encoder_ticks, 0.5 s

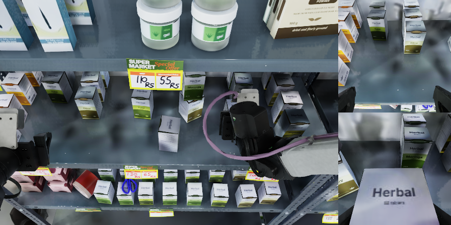R joints 37 92 34 26 34 18, 370 -147 118, 90 -2 -43, -1 -100 3, 56. L joints 27 30 22 -22 23 13, 244 359 180, 88 1 -47, 1 -100 0, 77. Camera -82 34 672, 63 1 -77, 1 -100 0
2473,3098,2439,2348,2438,2247,56,2352,2393,2294,1798,2309,2196,77

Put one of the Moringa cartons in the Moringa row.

2332,3188,2505,2436,2303,2164,45,2352,2393,2294,1798,2309,2196,78
